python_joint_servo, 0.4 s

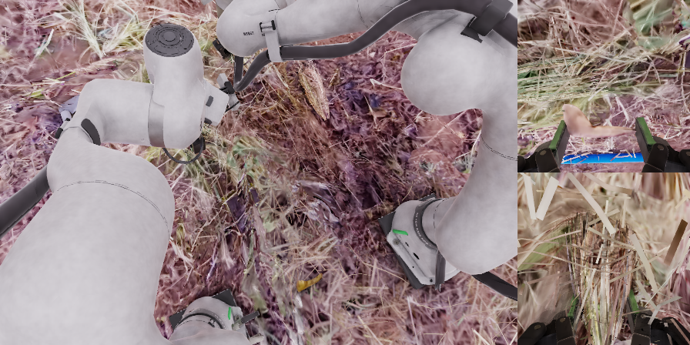R joints 7 39 17 -94 -12 131 19, 641 -60 81, -1 3 -100, 19 -98 -3, 55. L joints -14 -1 -9 -137 9 131 60, 443 154 169, -3 15 -99, -100 -6 2, 77. Camera 143 103 933, 18 -8 -98, -41 -91 0
right.servo_j([0.118, 0.685, 0.296, -1.633, -0.212, 2.285, 0.325])
right.gripper.move(0.055)
left.servo_j([-0.241, -0.013, -0.151, -2.385, 0.164, 2.284, 1.040])
left.gripper.move(0.077)

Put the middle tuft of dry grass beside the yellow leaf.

right.servo_j([0.142, 0.693, 0.274, -1.615, -0.226, 2.277, 0.338])
right.gripper.move(0.017)
left.servo_j([-0.401, -0.319, -0.296, -2.663, 0.040, 2.311, 0.784])
left.gripper.move(0.067)
